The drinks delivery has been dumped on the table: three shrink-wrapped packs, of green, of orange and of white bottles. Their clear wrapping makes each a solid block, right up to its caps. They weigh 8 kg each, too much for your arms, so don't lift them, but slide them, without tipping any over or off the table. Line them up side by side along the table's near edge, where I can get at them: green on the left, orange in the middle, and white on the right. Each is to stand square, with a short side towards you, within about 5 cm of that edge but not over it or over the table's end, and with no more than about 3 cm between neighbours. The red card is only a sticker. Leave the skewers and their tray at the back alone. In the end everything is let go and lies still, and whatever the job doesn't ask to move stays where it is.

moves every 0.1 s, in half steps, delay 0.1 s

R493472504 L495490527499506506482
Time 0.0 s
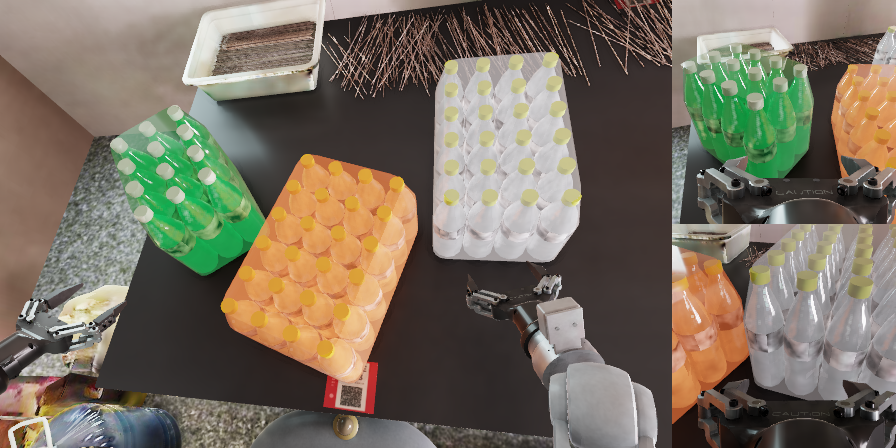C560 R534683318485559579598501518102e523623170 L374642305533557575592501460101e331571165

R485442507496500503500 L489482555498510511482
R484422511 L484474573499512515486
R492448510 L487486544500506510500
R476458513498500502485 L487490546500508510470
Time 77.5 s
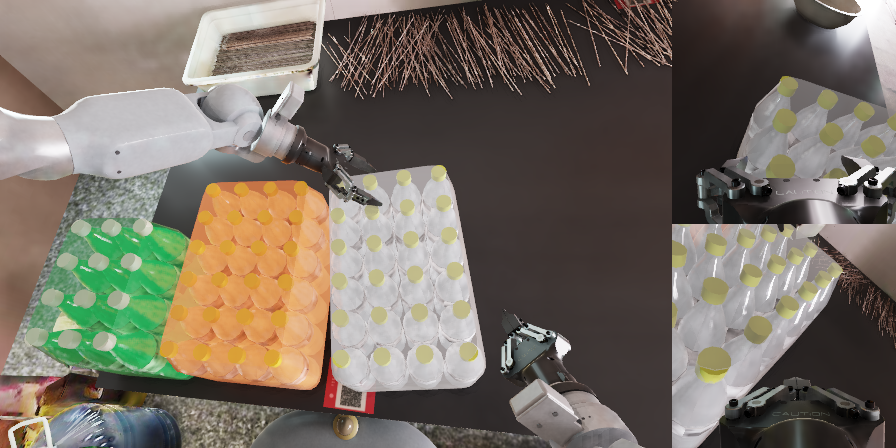C560 R530671295486563576574455551000e580548200 L490664351574565480505466406102e382564311

R514498507 L501502494
R527494513 L499500494
L499500494
L499500494
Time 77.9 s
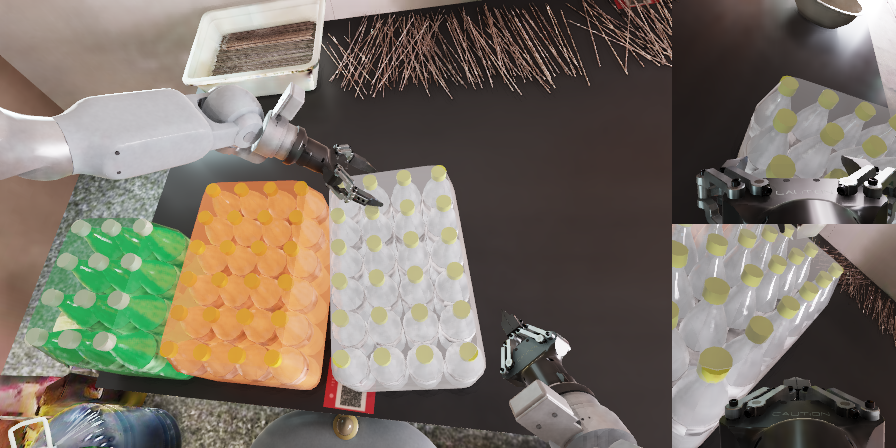C560 R532670295487563576573454551000e580547199 L490664351574565481505466406102e382564311

L499500494
L499500494
R500458502 L499500494
R500414502 L499500494
R492394500502504508514 L501500494
R481398496499506515513 L501500494
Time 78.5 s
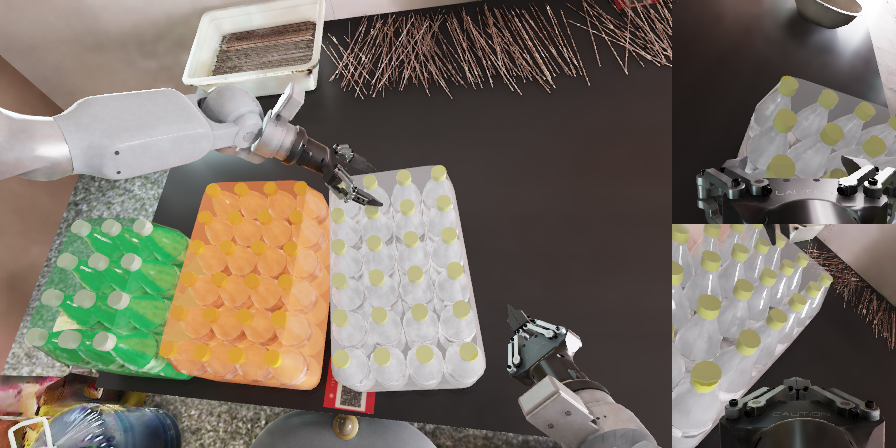C560 R533660295487564576574456550001e578540194 L490664351574565481505466406102e382563311

R475430489497508523540 L501500494
R473454487498512529540 L501500494
R476482482494514530540 L501500494
R474494481494514530540e496484503 L501500494
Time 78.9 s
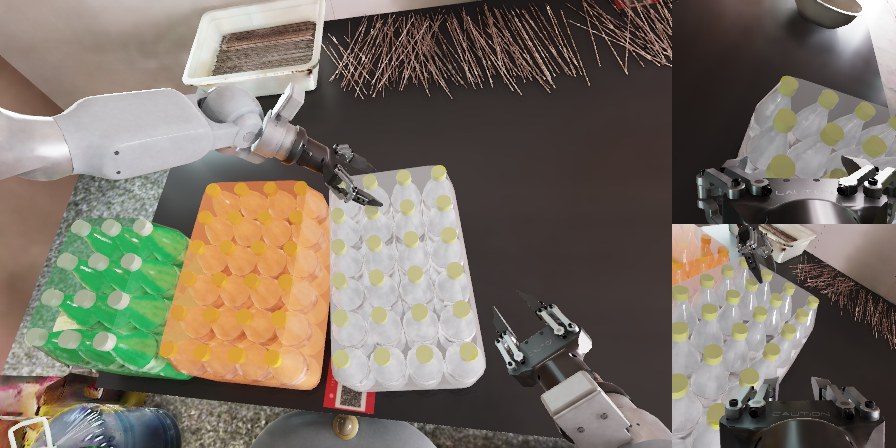C560 R528648292481563575584471545043e573529185 L490664351574565481505466406102e382563311

R476498481494512530540e499488506 L501500494
R475502477492512530539 L501500494
R479502480494514530524 L501500494
R477506478494514532511 L501500494
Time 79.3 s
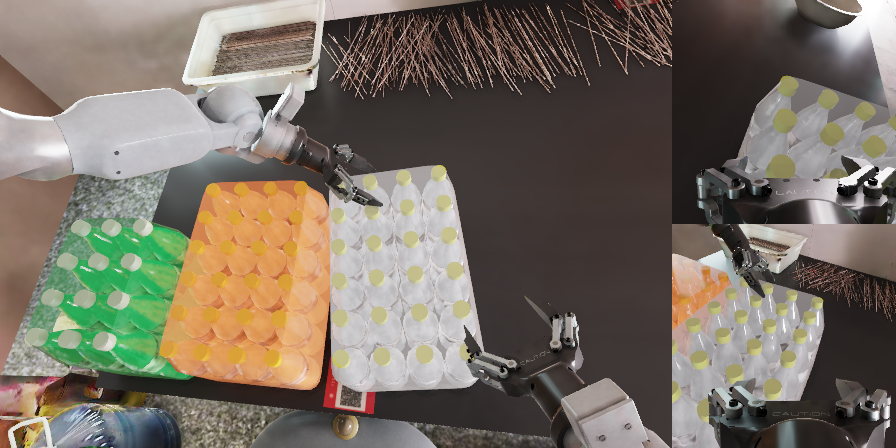C560 R523647289475561575593493537093e572527185 L490664351574565481505466406102e382563311

R477512478492514530500 L501500494
R479518478492514530500 L501500494
R475528479494512532500 L501500494
R479540476494514530500 L501500494
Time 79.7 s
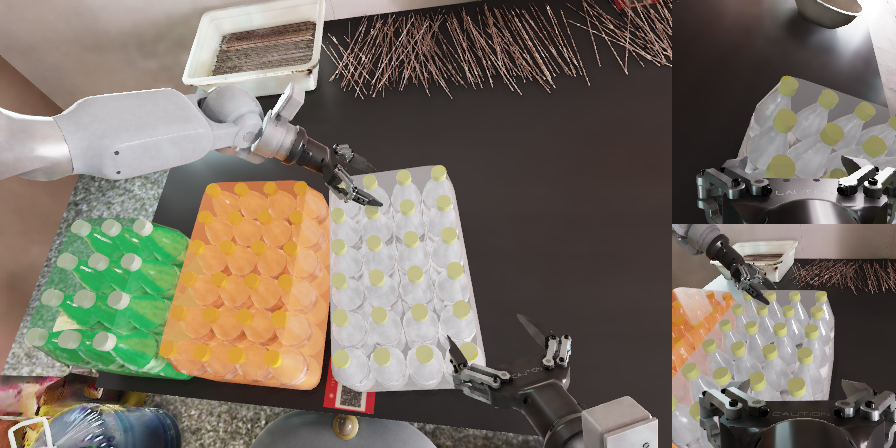C560 R518648285469558575595516527100e573529187 L490664351574565481505466406102e382563311

R484546481492510522500 L501500494
R489544486495506515500 L501500494
R494536491498504511500 L501500494
R496532489495504507500 L501500494
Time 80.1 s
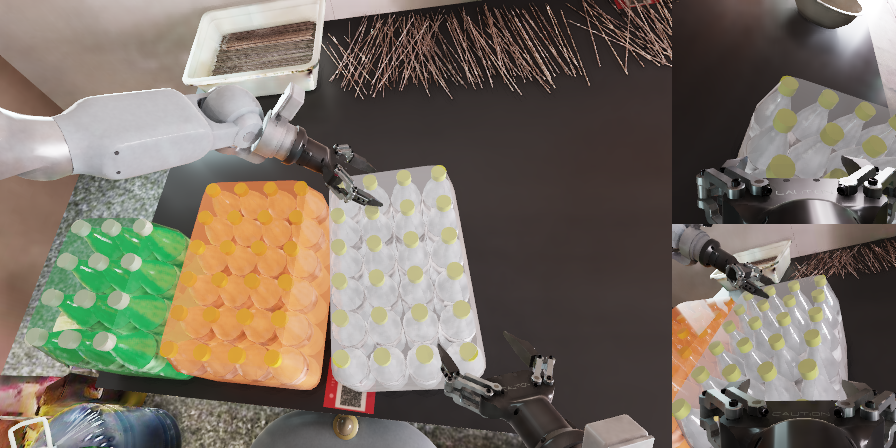C560 R514656282465555576593531520100e576536192 L490664351574565481505466406102e382563311

R497518495 L501500494
R497516496 L501500494
R499518496 L501500494
R499520496500500502500 L501500494
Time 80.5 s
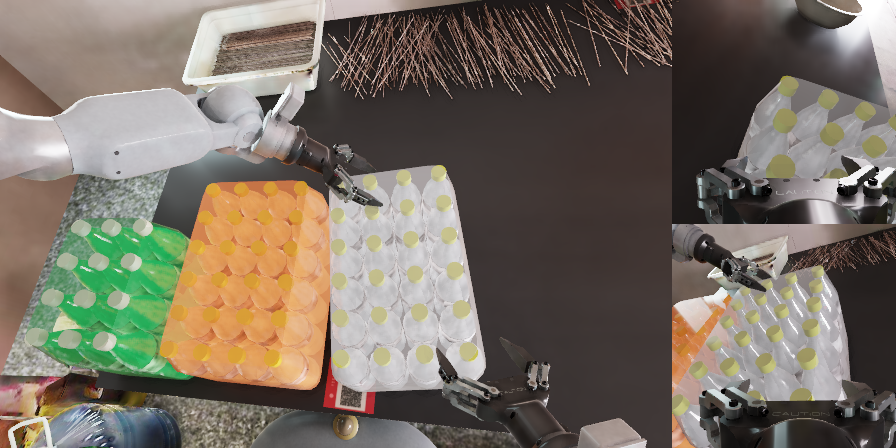C560 R514659282465555576592533519100e578539194 L490664351574565481505466406102e382563311

R499518496 L501500494
R499520496 L501500494
R499516496 L501500494
R501510496 L501500494
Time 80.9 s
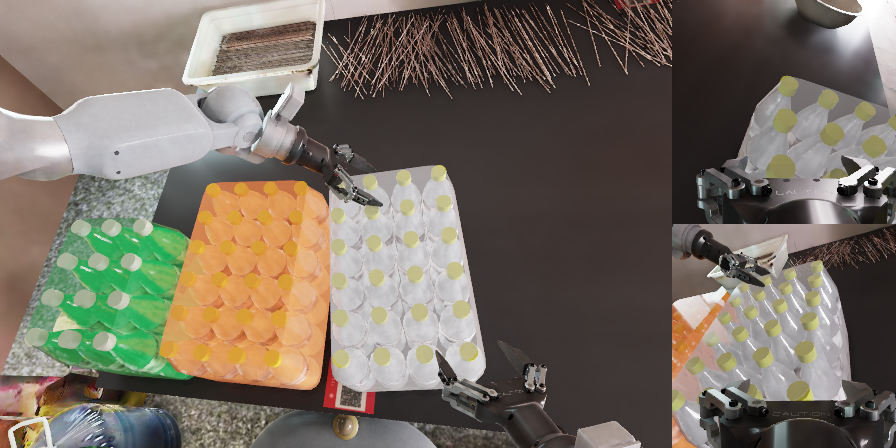C560 R513662282464554576592534519100e579542196 L490664351574565481505466406102e382563311

R501506496 L501500494
R500504498 L501500494
L501500494
L501500494
L499500494
L501500494
L501500494
L501500494
R488500500498500502500 L504492499496492501500
R477502497 L509482502496482503500
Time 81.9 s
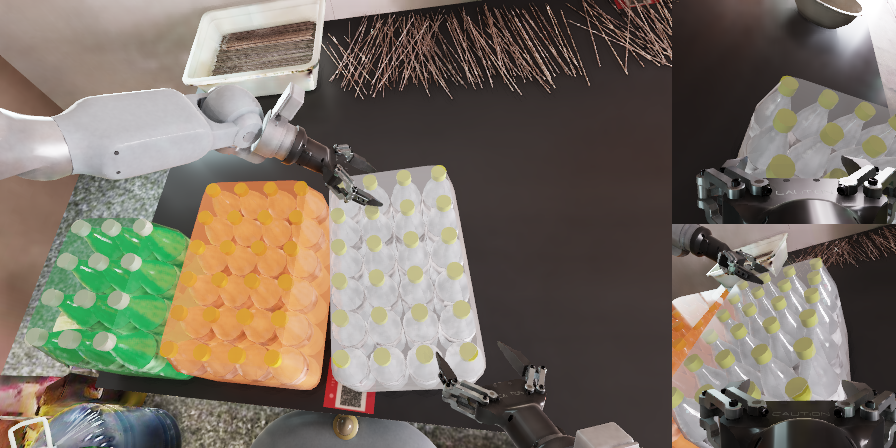C560 R513664281465555576592534518100e579543197 L490664351574565482507466406102e381563311

R468498492499498504500 L508486490496490501500
R467492488499496506500 L508492478
R473490489501496504500 L507498472496504499500
R467488490501494506500 L509498465493506497500
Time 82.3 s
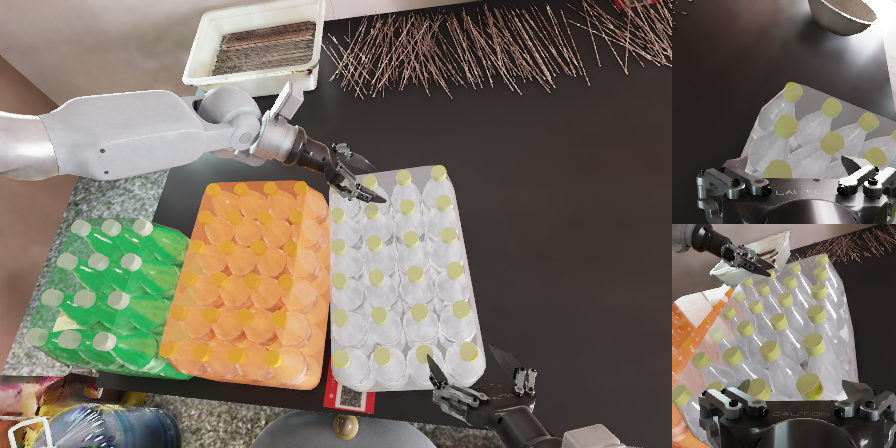C560 R510664280464555576592535519101e579544198 L491662351574565486514465407102e379561311

R461486490501494506500 L511500463491508498500
R455486489501496506500 L510500459491510498500
R450486486502498508500 L506502458494512499500
R446484487500500508500 L506502458494512499500
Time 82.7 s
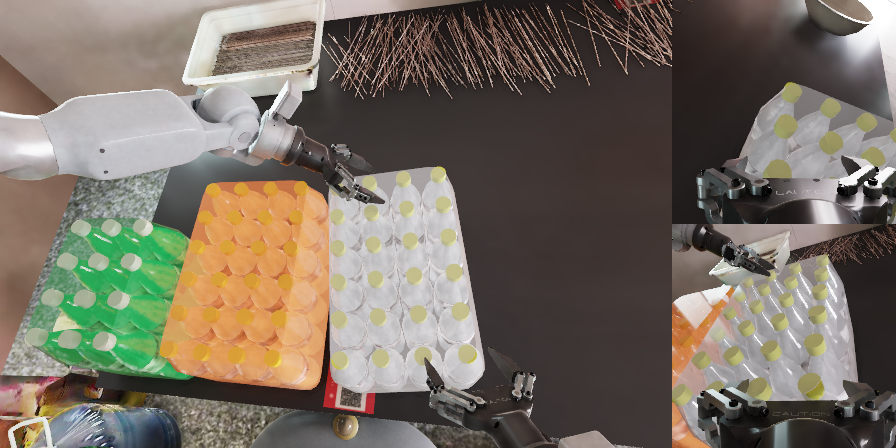C560 R509664279465554576592535518102e579545198 L490662350574565484512464407102e379561311

R442484485500500508500 L508502458494512499500
R438484486502500508500 L508502458493512497500
R436484485502500508500 L506502460493512497500
R435484483500498510500 L504504458494512499500
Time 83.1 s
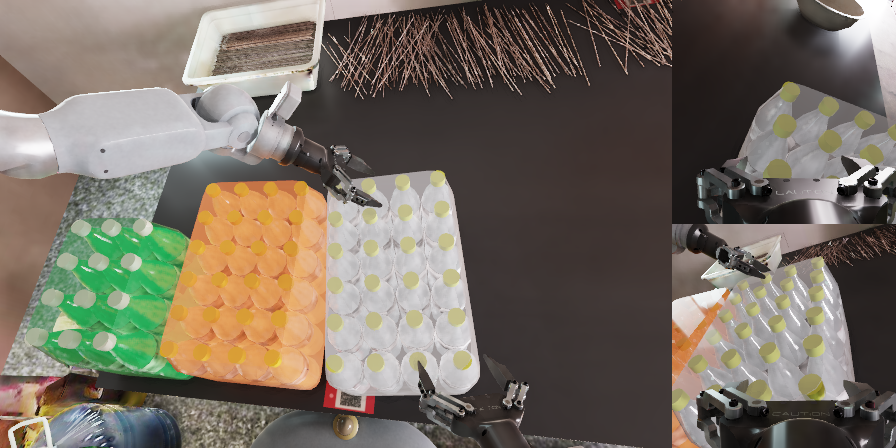C560 R507664278470555578593534512103e580547200 L489662349574565481508464407102e379561311

R440482486500494510500 L503506463494510499500
R443482491502494508500 L501506463494510499500
R443482493502496508500 L501506465496510499500
R443482493502496510500 L503506465496508501500
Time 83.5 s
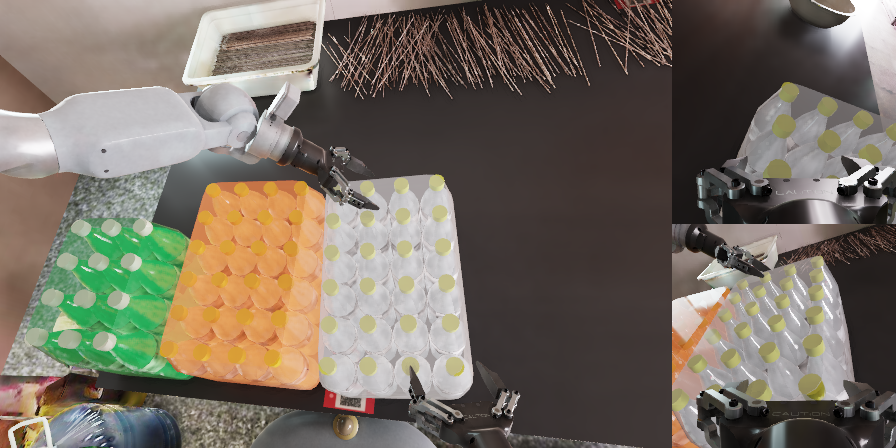C560 R505664276472555579594534509103e580550202 L488661347573564478504464407102e379561311

R443482489502496510500 L501506465494508501500
R443482489502496510500 L501506465494508499500e500512498
R443482491502494510500 L501506465494508499500e500514498
R448482494502494508500 L499508467494508499500
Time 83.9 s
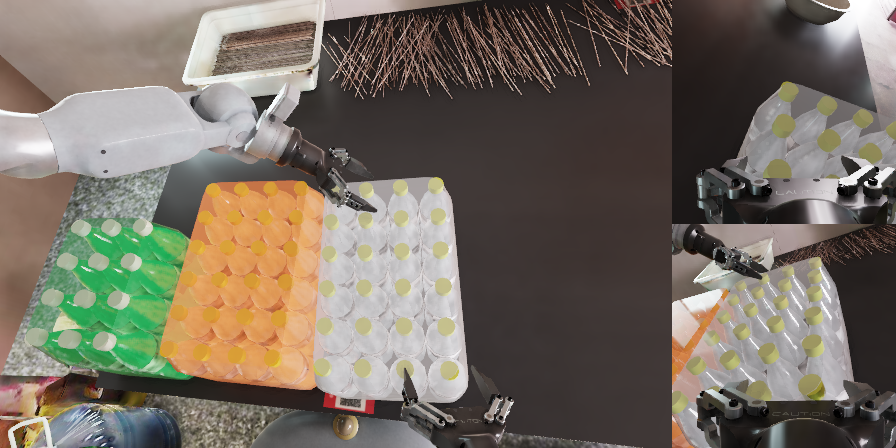C560 R502664275474555580594534507103e580552203 L488661346573565477502464407102e379561311

R450482496502494508500 L500508469494506501500
R453482498502492510500 L502508471494506501500
R455482499502492510500 L500508471494504501500
R455482499502492510500 L500508471494504501500
